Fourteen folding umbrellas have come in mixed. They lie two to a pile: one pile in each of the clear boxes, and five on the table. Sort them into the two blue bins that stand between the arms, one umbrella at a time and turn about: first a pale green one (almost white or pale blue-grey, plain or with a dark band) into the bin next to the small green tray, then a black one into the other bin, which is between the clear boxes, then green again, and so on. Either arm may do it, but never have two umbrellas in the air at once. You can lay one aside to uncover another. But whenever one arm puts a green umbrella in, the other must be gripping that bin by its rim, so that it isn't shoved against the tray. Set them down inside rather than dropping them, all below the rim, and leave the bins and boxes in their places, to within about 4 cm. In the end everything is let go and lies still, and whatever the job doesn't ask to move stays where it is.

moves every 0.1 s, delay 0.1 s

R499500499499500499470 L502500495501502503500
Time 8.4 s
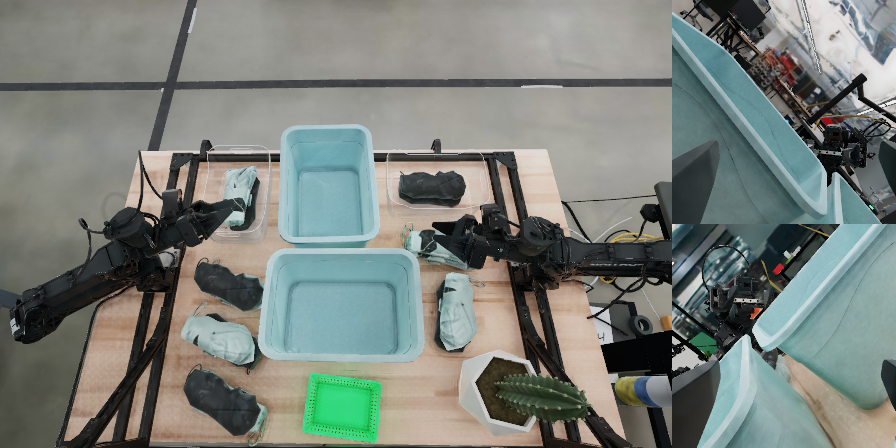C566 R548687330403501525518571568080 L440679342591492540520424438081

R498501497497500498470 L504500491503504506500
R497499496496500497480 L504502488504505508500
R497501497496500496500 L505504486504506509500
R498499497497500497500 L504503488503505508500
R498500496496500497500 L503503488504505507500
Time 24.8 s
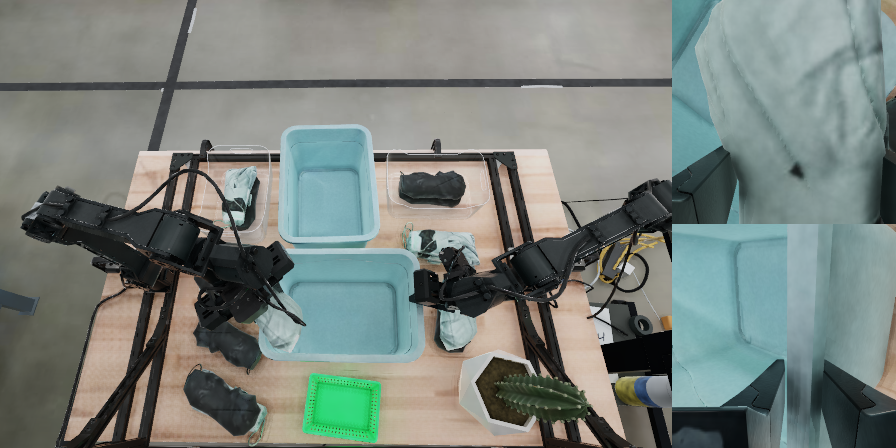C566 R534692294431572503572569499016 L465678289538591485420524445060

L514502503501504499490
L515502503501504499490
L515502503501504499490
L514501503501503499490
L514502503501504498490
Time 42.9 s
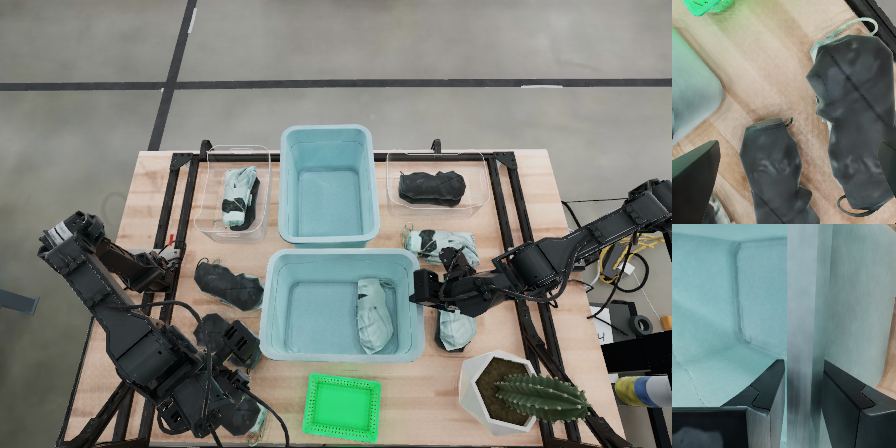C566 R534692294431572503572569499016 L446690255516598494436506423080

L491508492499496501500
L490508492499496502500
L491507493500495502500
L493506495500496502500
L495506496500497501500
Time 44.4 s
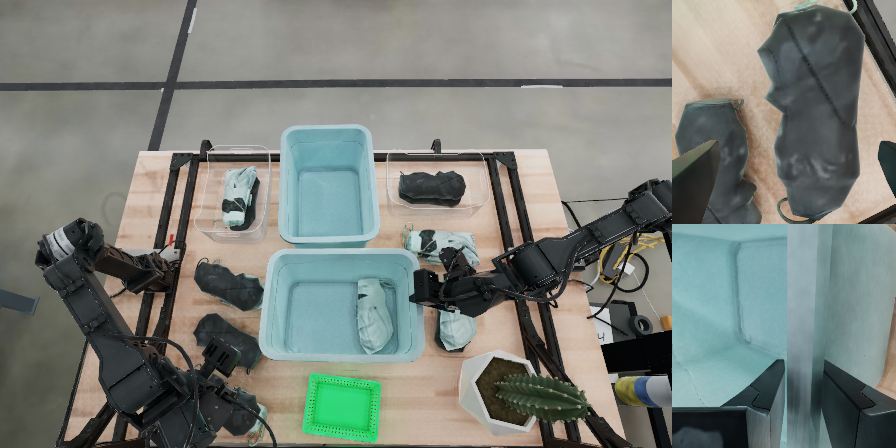C566 R534692294431572503572569499016 L437699249511599496448503415080

L498501498
L498502497500499501500
L497503498
L498502496499498500500
L497502498
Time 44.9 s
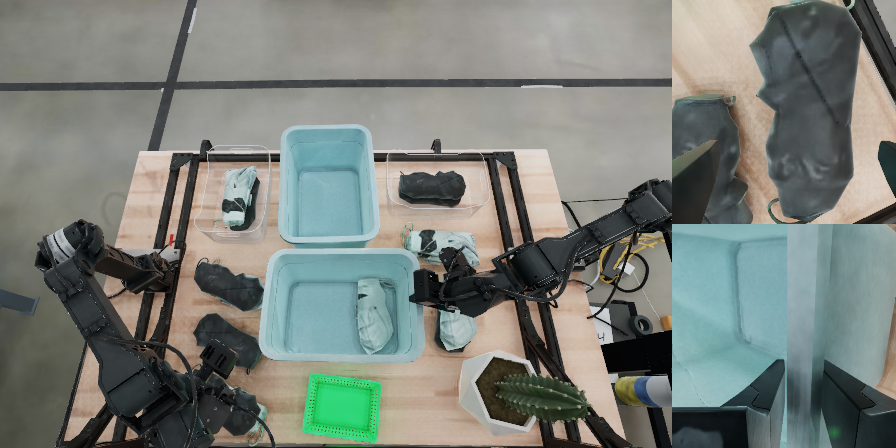C566 R534692294431572503572569499016 L436700248510599497450502414080

L498502497499498500500
L498502497
L499501497500499501500
hold
hold
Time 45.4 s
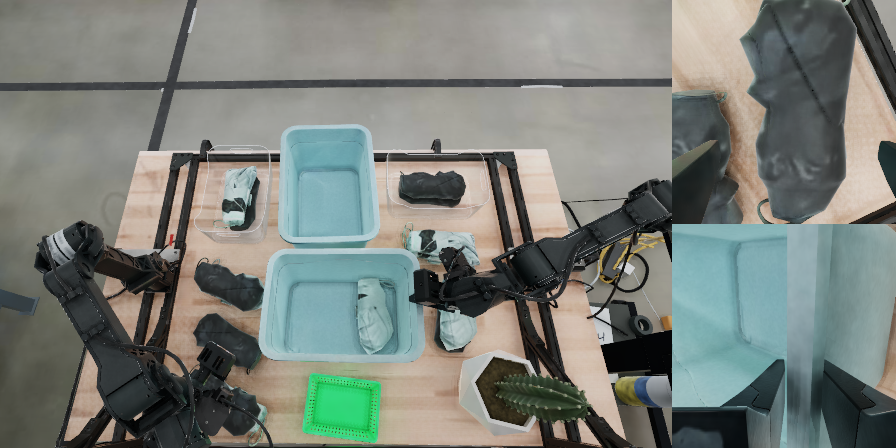C566 R534692294431572503572569499016 L434702247509600497451502413080

hold
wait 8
L499506500
L500513499500499500500
L500516499
L500515499
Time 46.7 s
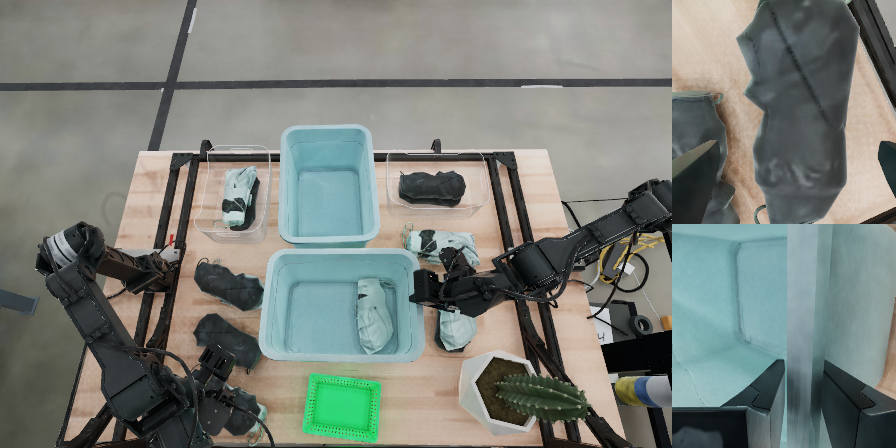C566 R534692294431572503572569499016 L435705247509600496452501412080

L500514499500500499500
L500512499
L501512499
L501514500
L500516500
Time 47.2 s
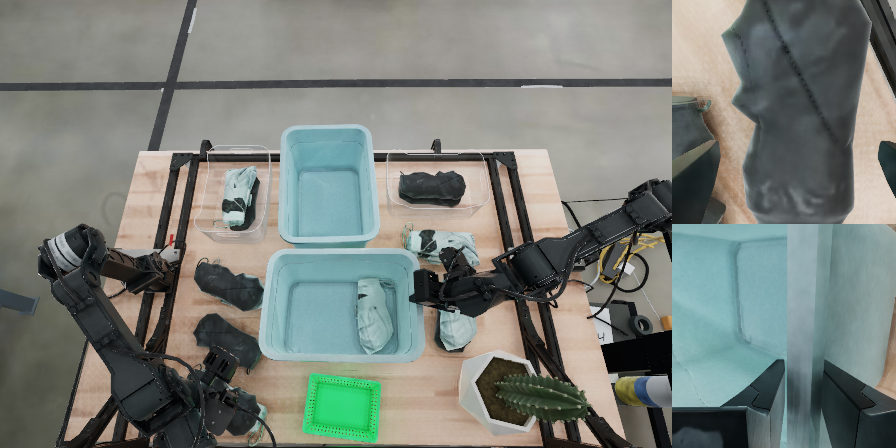C566 R534692294431572503572569499016 L435712246509599496452501412080

L501515500
L500514500
L501509500
L500509500
L501512500
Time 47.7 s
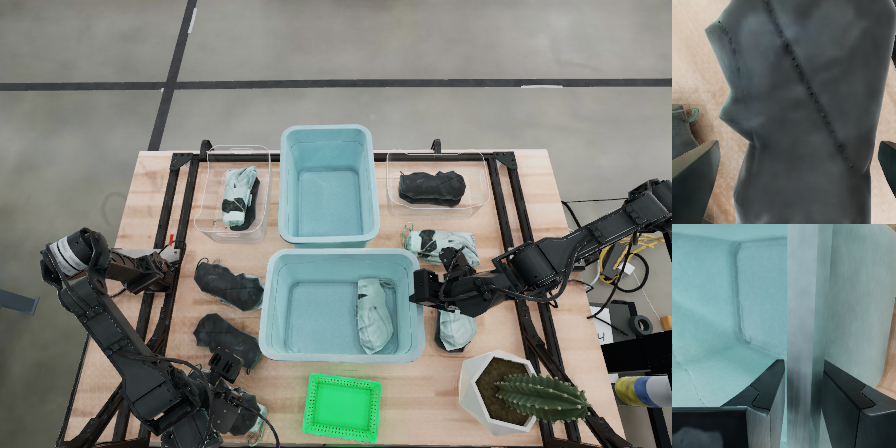C566 R534692294431572503572569499016 L435718246509599496452501412080

L501510501
L500503500500500500460
L500500500499499500460
L499500500500500500460
L500500499500500500460
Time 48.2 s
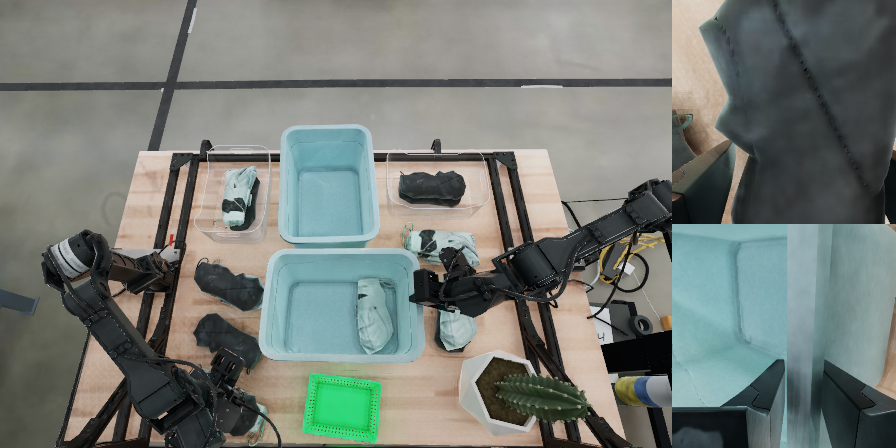C566 R534692294431572503572569499016 L435720246510599496452501412063

L500496500500500500460
L500492500500500500460
L499487501500500500460
L499484500
L499483500
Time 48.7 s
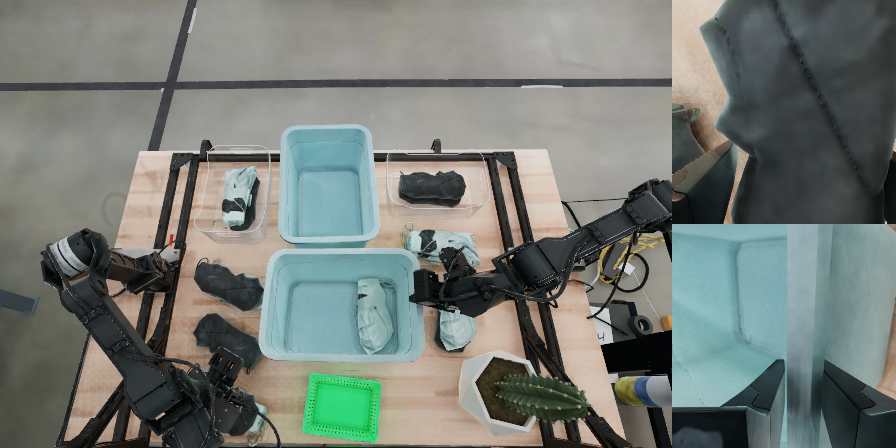C566 R534692294431572503572569499016 L435716247509600497453502412062

L499484500
L500488500
L501489501
L503487503
L503485504499500499490
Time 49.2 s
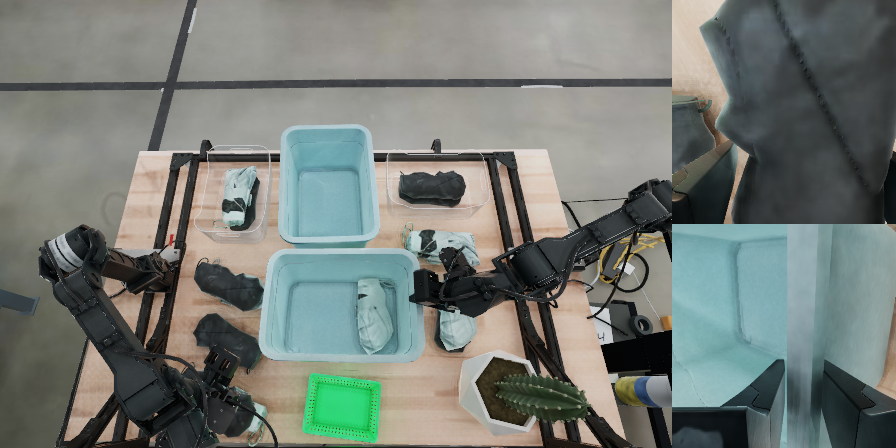C566 R534692294431572503572569499016 L435710247509600497453501412062

L503485504
L503484504498499499490
L503485504
L502488503
L503489504
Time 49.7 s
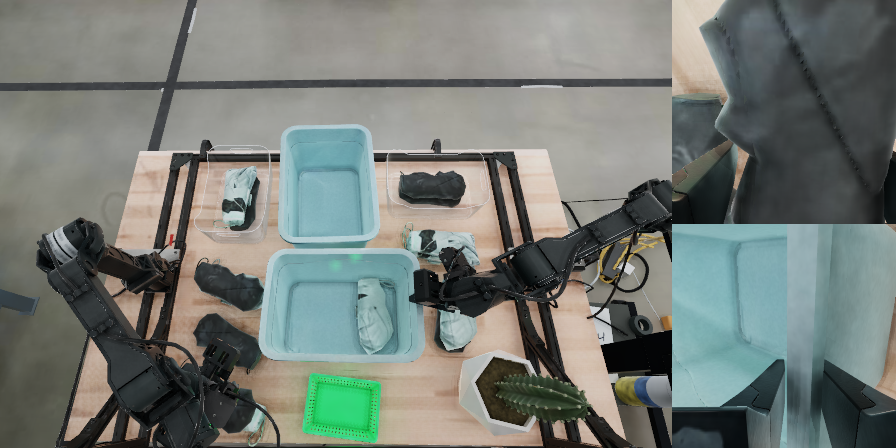C566 R534692294431572503572569499016 L437703249510599495454501411062

L505488505499499499490
L505487507
L505486507498499499490
L505486507
L505486506499499499490
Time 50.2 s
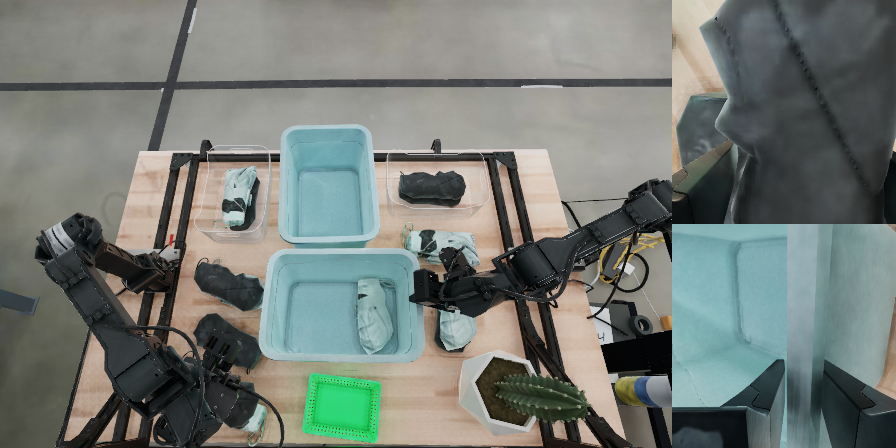C566 R534692294431572503572569499016 L439698252511599494455499410062

L504487506
L505487506498499499490
L505488507
L506488507498499499490
L506487507
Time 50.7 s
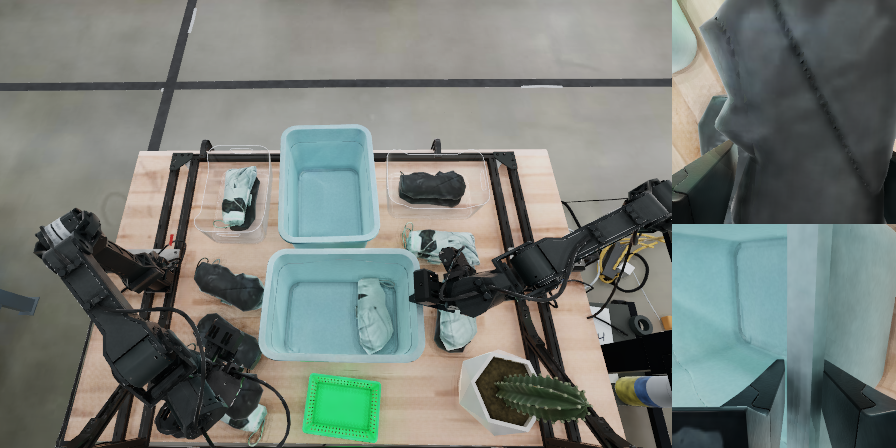C566 R534692294431572503572569499016 L442692256512599492457498410062

L506488508499499499490
L505489506
L506490508498499499490
L506489508
L506489509498499499490
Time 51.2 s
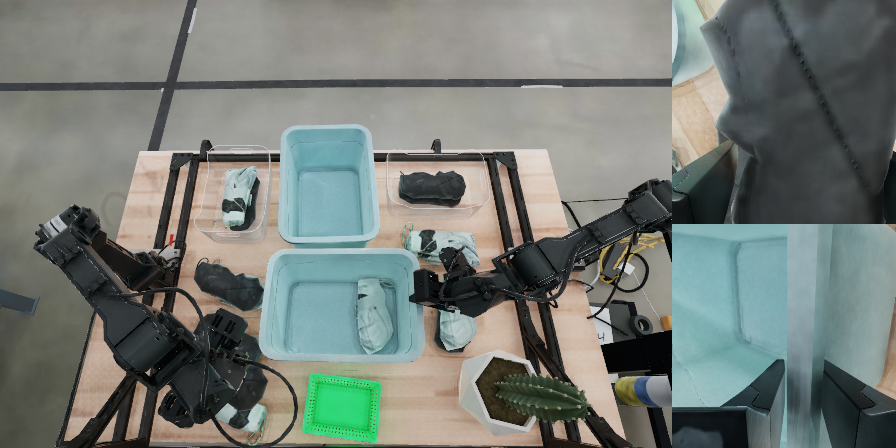C566 R534692294431572503572569499016 L445687259513599490459496409062

L505490507
L503494505
L501497501
hold
hold
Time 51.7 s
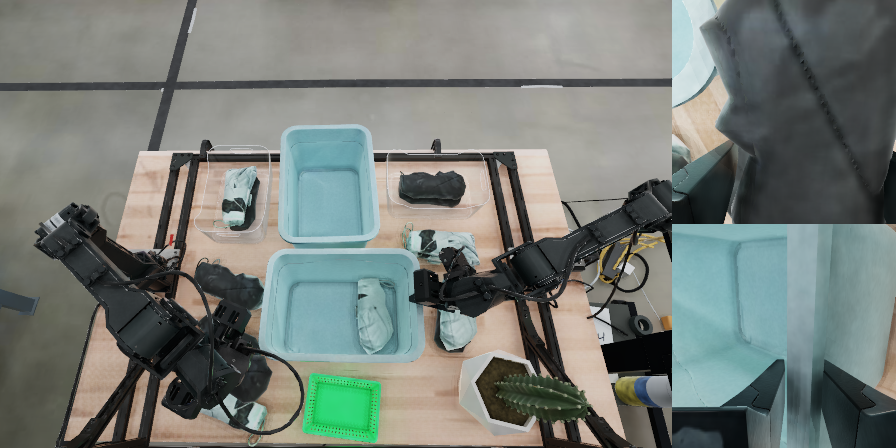C566 R534692294431572503572569499016 L446685261514599490460496409062

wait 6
L503497504499499500490
L507493508499498500490
L508492510499498500490
L508492509499498500490
L505495506
L505496507
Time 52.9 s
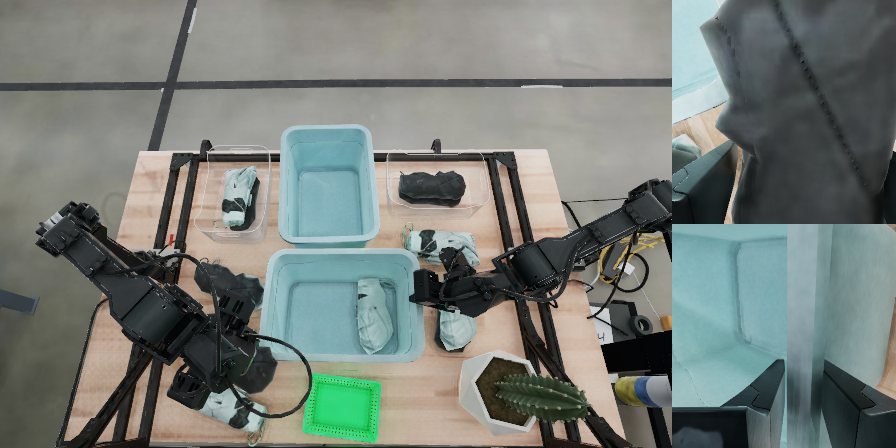C566 R534692294431572503572569499016 L449681266514598488463494407062

L507496509499499500490
L508494511499498500490
L508495511499498500490
L508495511499498500490
L508495511
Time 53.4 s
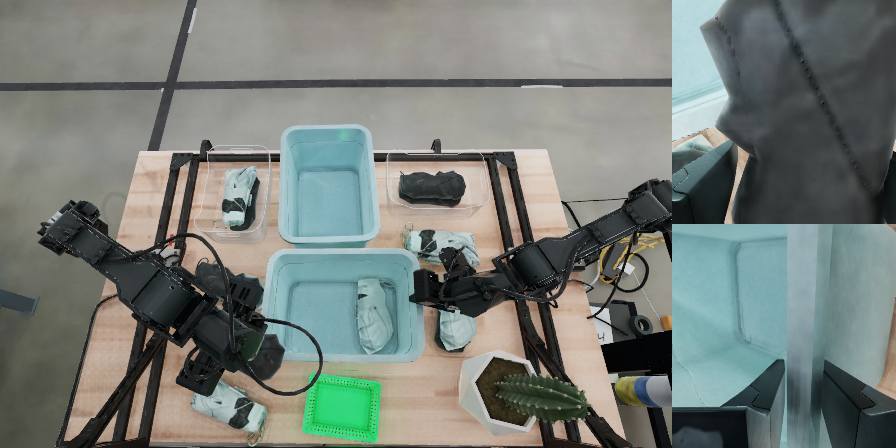C566 R534692294431572503572569499016 L453679271515598487465493407062

L507495509499499500490
L507497509499499500490
L508497511
L508497512499498500490
L508497512
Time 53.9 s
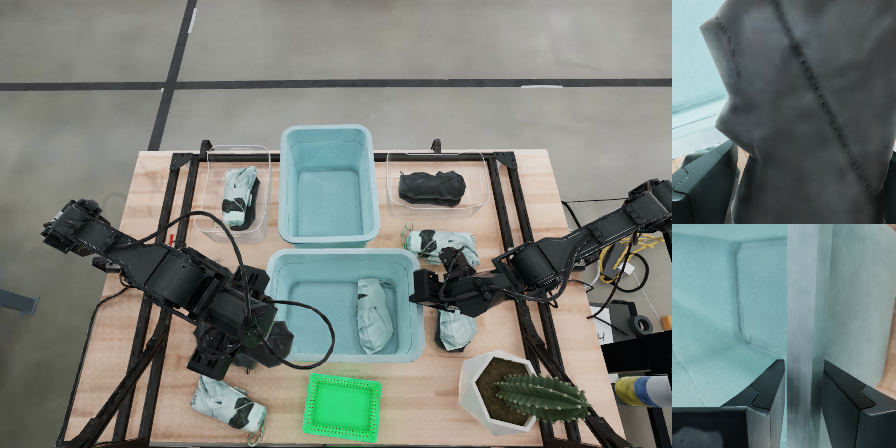C566 R534692294431572503572569499016 L457677276515598486467491406062

L509497512499498499490
L509497512
L508497512499498500490
L508497511
L508497511498499500490
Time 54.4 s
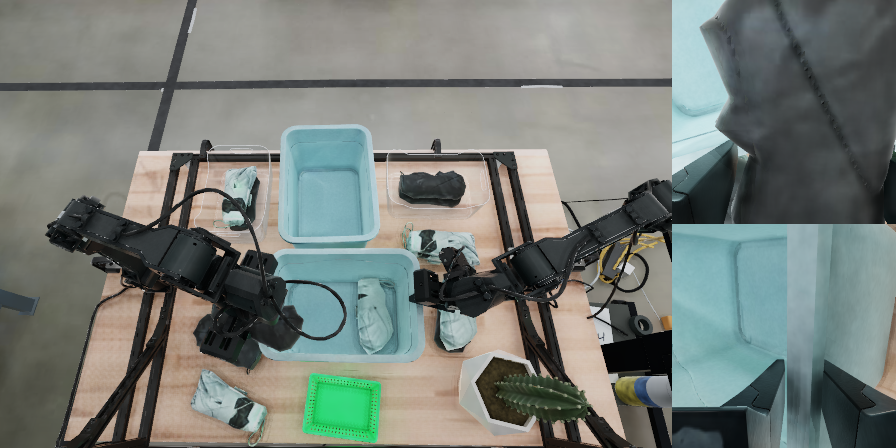C566 R534692294431572503572569499016 L461675282516598485471490405062

L508498512499499499490
L508499512499498500490
L508499512499498500490
L509498514
L508498513499499500490
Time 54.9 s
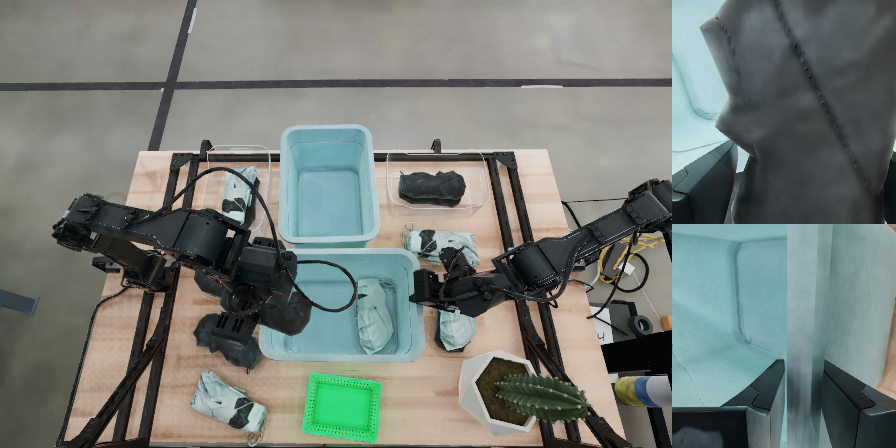C566 R534692294431572503572569499016 L465674288517597483473488404062

L508499512499498500490
L508500512
L508500512499498500490
L508499512
L508499513499498499490
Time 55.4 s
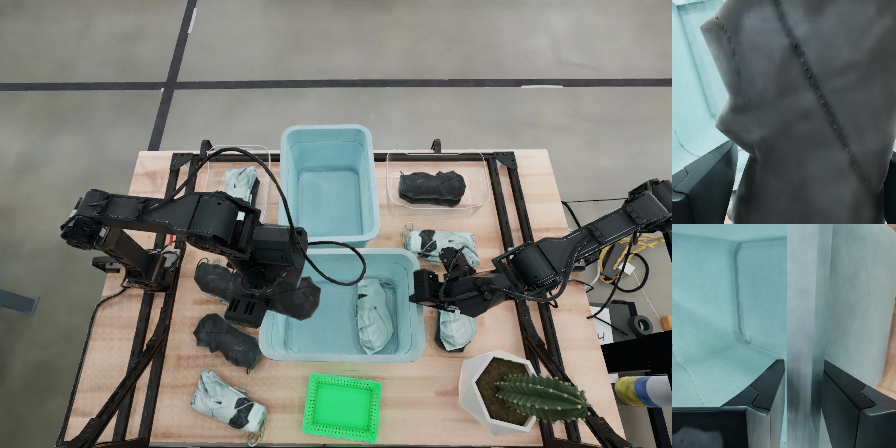C566 R534692294431572503572569499016 L469674294518597482476486404062

L508499513
L508500512499498500490
L508499512
L508500512498498500490
L508499512
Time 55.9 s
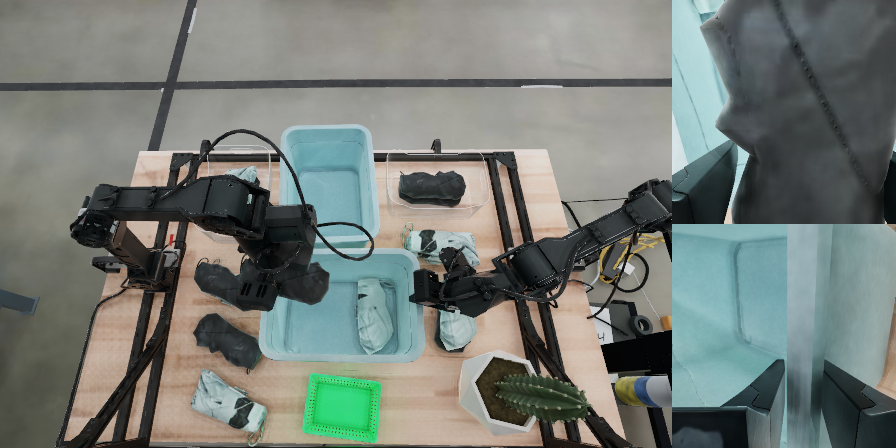C566 R534692294431572503572569499016 L473674301519596480479485403062

L507500513499499500490
L508501513499499500490
L508501513498498500490
L507501513
L507501512499499500490
